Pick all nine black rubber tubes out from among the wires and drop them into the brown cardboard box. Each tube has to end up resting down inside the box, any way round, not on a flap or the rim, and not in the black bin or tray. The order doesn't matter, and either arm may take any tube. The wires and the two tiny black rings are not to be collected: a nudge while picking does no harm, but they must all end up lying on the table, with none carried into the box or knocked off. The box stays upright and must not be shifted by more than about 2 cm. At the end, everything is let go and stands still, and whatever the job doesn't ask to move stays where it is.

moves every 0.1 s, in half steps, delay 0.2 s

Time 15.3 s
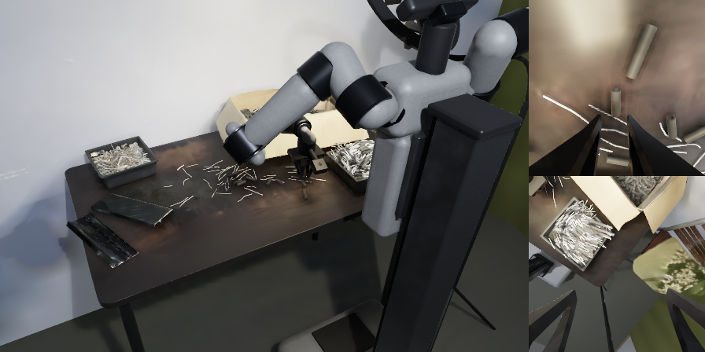C535 R606594550485595527536480591089e672548488 L534697525499600501407499463024e491621453

L504518499
L504510499
L502506499500502500483
L501504497500500500483
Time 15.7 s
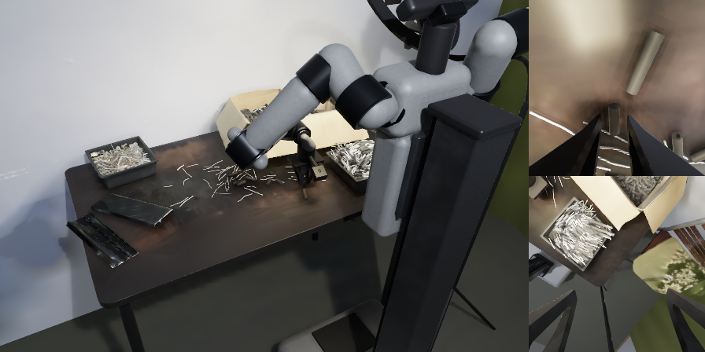C535 R606594550485595527536480591089e672548488 L534703524499600500407499463024e493624452

L501504497498500501493
hold
hold
hold
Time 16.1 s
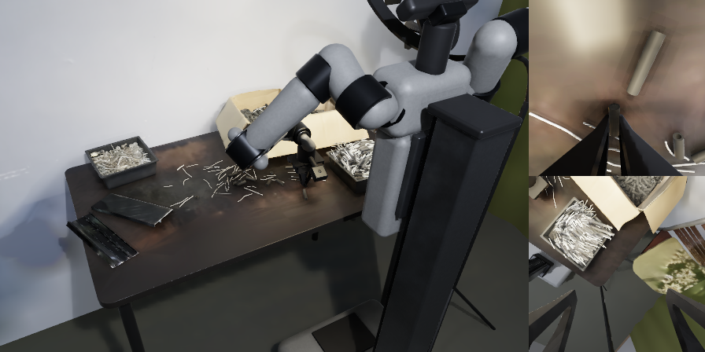C535 R606594550485595527536480591089e672548488 L534703524499600500407499463009e492624452

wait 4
L500476500
L500450500
L494422508503502501500
L480404523508502504500
L466396543508502506500
L456392559509502508500
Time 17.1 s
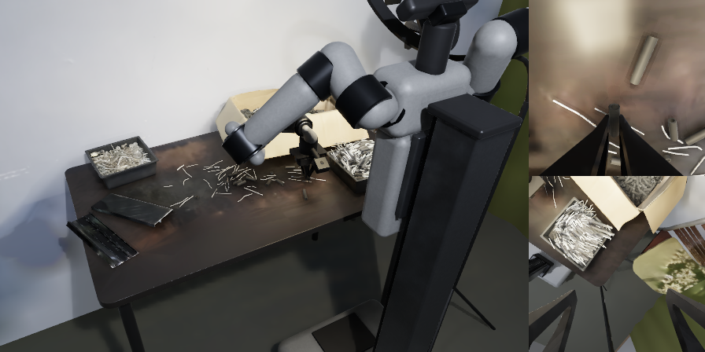C535 R606594550485595527536480591089e672548488 L535693524501600500407501464009e491619453

L450398573511504507500e490424541
L446410581511506507500e499428549
L448416591513506506500
L451422596512506505500
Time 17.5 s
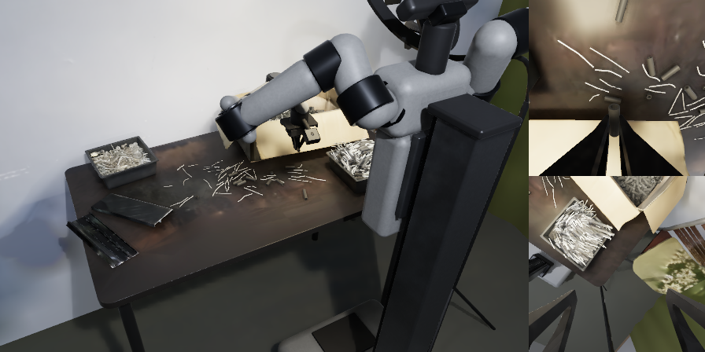C535 R606594550485595527536480591089e672548488 L528675534497600506406499465009e488608457

L450440598509506503500
L447452601509506503500
L449478607511506503500e548494583
L451502608509506503500e564506593
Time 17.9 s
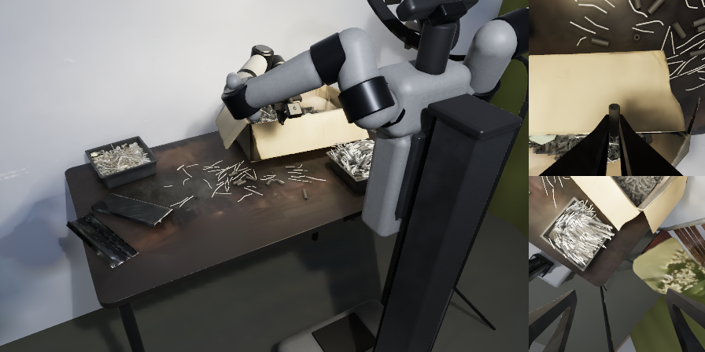C535 R606594550485595527536480591089e672548488 L513660555493599513405498469009e492601470

L467534586507506502500
L488558565506506500500
L505574536501506497500
L510574518499504496500e531514526
